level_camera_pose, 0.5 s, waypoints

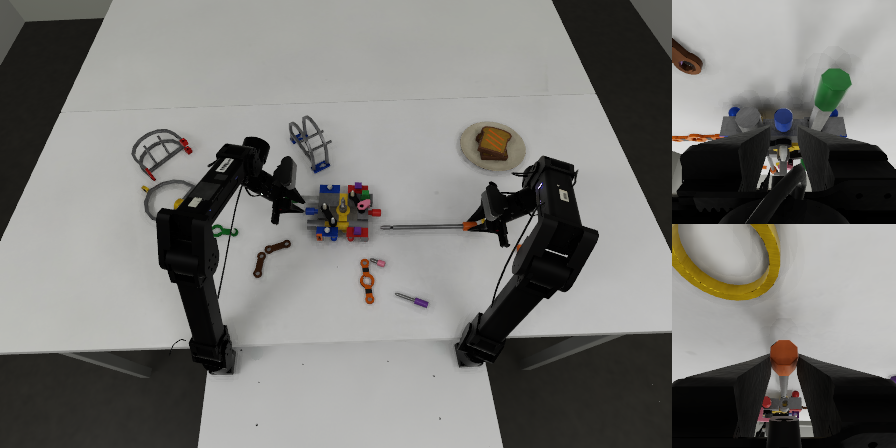R 329 868 476, -60 80 3, -3 2 -100, 22. L -112 851 530, 64 77 -2, 4 0 100, 26. Camera 908, -2 87 49, 100 2 0
R582717369440580503497502400022 L472713382564577498504500600026

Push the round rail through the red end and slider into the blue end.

R577719368435576503496500400000 L472713382564577498504500600027
